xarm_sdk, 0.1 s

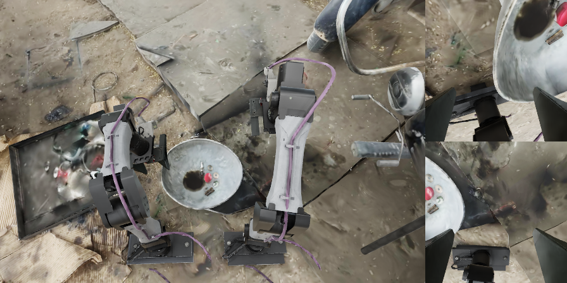R 274 -203 297, 43 1 -90, 3 -100 0, 87. L 239 170 133, 1 -33 -94, 1 -94 33, 86. Camera -111 -36 954, 48 1 -88, -3 -100 -2
right.set_servo_cartesian([273.7, -203.2, 296.9, 179.9, -25.6, 1.5])
right.set_gripper_position(850)
left.set_servo_cartesian([239.0, 170.3, 132.9, 160.6, 0.0, 0.9])
left.set_gripper_position(843)

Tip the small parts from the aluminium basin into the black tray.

right.set_servo_cartesian([273.9, -203.1, 297.0, 179.9, -25.6, 1.5])
left.set_servo_cartesian([235.8, 163.4, 113.1, 160.4, 0.8, 0.9])
left.set_gripper_position(850)
